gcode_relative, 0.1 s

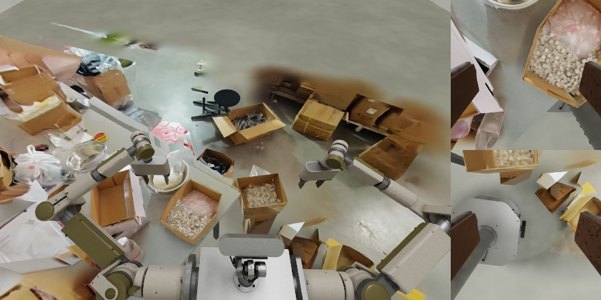R 425 -331 304, 7 4 -100, 12 -99 -3, 78. L 417 374 311, 2 -1 -100, 1 -100 1, 84. Camera -128 72 1197, 64 -1 -77, 2 -100 2

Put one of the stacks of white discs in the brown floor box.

T1 G91 G1 X-3.7 Y27.5 Z-6.4 A1.2 B-1.4 C4.0 S71.6
